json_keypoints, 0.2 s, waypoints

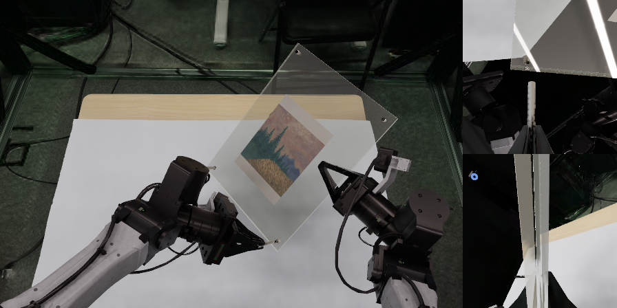R 328 -185 226, 78 62 -8, 36 -55 -75, 5. L 207 -55 168, -10 -87 -48, 62 -44 65, 5. Camera -4 -15 849, 50 1 -86, 0 -100 -1
{"right": {"points": [233.9, -259.1, 235.0, 323.2, -178.0, 235.0, 332.3, -191.9, 216.2]}, "left": {"points": [219.9, 49.0, 226.5, 215.1, -60.6, 176.4, 199.6, -49.8, 160.3]}}

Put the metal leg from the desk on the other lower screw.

{"right": {"points": [233.9, -259.2, 235.1, 324.1, -179.4, 233.2, 331.4, -190.5, 218.3]}, "left": {"points": [222.6, 47.3, 219.5, 215.8, -60.7, 166.7, 203.1, -51.9, 154.0]}}
